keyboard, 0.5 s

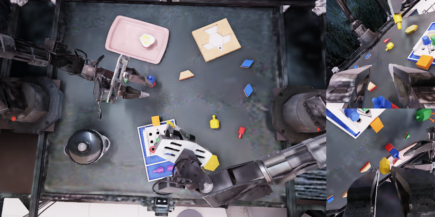R 26 558 30, -32 78 54, -83 -50 24, 16. L -48 592 152, 93 20 -31, -37 60 -71, 29. Camera 708, 0 99 15, 100 0 0

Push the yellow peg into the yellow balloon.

R> a3 f8 s24 k17 q2 l10 x15 L> f2
